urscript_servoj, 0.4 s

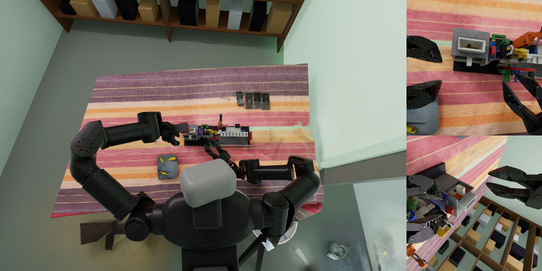R joints 133 -127 -72 -113 -18 -5 -48, 374 -24 141, 78 60 -17, 59 -64 49, 28. L joints 59 137 44 -119 67 39 -23, 394 146 178, 2 -25 -97, -100 0 -2, 32. Camera 66 0 1286, 30 0 -96, -5 -100 -2
servoj([2.3292, -2.2219, -1.2540, -1.9763, -0.3060, -0.0831, -0.8293]) # right
rq_move(177) # right
servoj([1.0268, 2.3973, 0.7669, -2.0732, 1.1702, 0.6879, -0.4027]) # left
rq_move(166) # left

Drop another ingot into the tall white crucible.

rq_move(175) # right
servoj([1.0258, 2.3108, 0.7461, -2.1465, 1.1409, 0.7163, -0.3779]) # left
rq_move(163) # left
